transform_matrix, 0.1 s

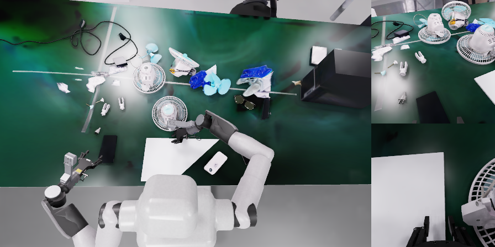R 380 31 34, -15 63 -76, 98 -2 -21, 32. L 261 432 162, 76 -30 -58, -38 -92 -1, 70. Camera 66 -18 1299, 31 -2 -95, -1 -100 1
right matrix: 0.148 0.977 -0.154 0.380 0.778 -0.019 0.628 0.031 0.611 -0.213 -0.763 0.034; gripper: 0.032
left matrix: 0.532 -0.382 0.756 0.261 -0.231 -0.924 -0.305 0.432 0.815 -0.013 -0.579 0.162; gripper: 0.070

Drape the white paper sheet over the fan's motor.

right matrix: 0.146 0.977 -0.153 0.380 0.782 -0.019 0.624 0.033 0.607 -0.210 -0.767 0.029
